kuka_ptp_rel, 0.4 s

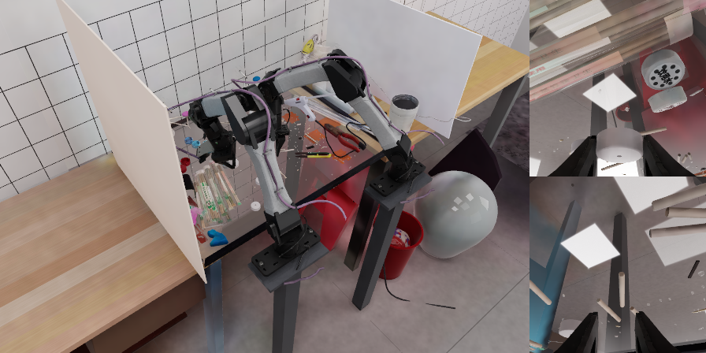R joints 30 133 104 -69 -18 60, 325 23 41, -29 20 -94, -52 -85 -2, 23. L joints -2 119 85 -62 18 -54, 361 164 57, -11 -30 -95, 80 -59 10, 29. Camera -520 706 1072, 55 -42 -73, -61 -79 0

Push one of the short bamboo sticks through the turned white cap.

R: PTP_REL {A1 0.11, A2 0.01, A3 -0.03, A4 -0.04, A5 0.13, A6 0.14}
R: GRIP(22.6)
L: PTP_REL {A1 0.13, A2 0.93, A3 -1.17, A4 2.18, A5 0.25, A6 0.33}
L: GRIP(25.6)
